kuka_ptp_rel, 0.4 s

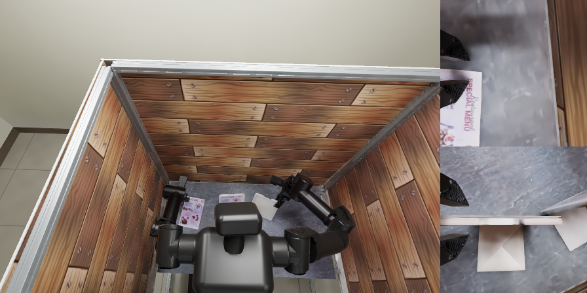R joints -34 -58 56 -98 -6 48 67, 341 -301 196, -20 26 -95, 90 -33 -28, 39. L joints -18 17 -13 -63 11 62 -8, 399 305 17, 17 -2 -99, -14 -99 0, 29. Camera -107 47 1630, 51 1 -86, 3 -100 1

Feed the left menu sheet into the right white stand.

R: GRIP(39.9)
L: PTP_REL {A1 -0.53, A2 1.17, A3 -2.20, A4 0.68, A5 3.63, A6 -0.83, A7 1.82}
L: GRIP(0.0)
